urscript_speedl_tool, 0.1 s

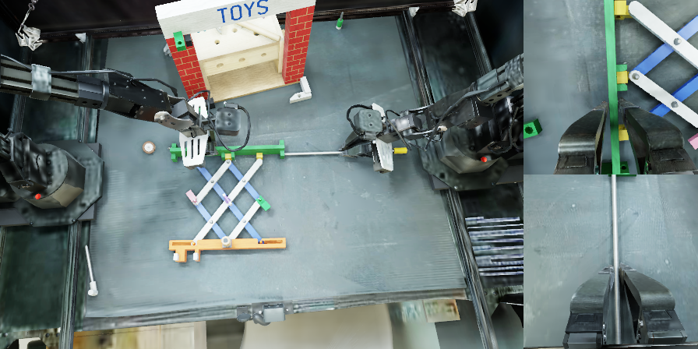R 185 800 328, -71 71 -2, -3 -1 100, 5. L -121 783 328, 34 94 1, 3 0 -100, 9. Camera 818, -1 95 32, 100 1 0

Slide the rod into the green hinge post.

speedl(in_tool([0.010, -0.002, 0.017, 0.00, 0.00, 0.00]), a=5) # right
rq_move(255) # right
speedl(in_tool([0.000, 0.000, 0.000, 0.00, 0.00, 0.00]), a=5) # left
rq_move(255) # left
